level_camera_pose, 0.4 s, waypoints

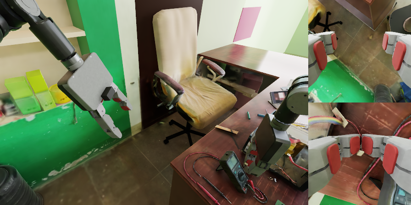R 408 606 353, 0 100 1, -42 1 -91, 8. L -123 392 428, 33 93 18, -24 27 -93, 106. Base. Camera 607, 0 58 82, 100 0 0
R602651338500600501458501409008 L469598357533593518476527407106 B500500500

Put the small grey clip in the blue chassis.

R606635336501600503457503410007 L469598357533592518476527407106
